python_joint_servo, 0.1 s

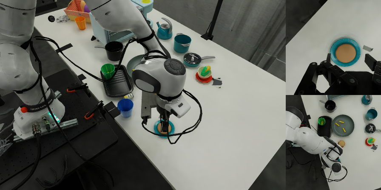R joints -14 28 -29 -128 28 149 -23, 375 -377 69, -1 2 -100, 66 76 0, 82. Camera 44 -638 791, 39 48 -78, 78 -63 0
arm.servo_j([-0.241, 0.492, -0.507, -2.236, 0.485, 2.608, -0.401])
arm.gripper.move(0.082)

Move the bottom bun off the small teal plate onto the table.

arm.servo_j([-0.258, 0.518, -0.487, -2.207, 0.506, 2.623, -0.430])
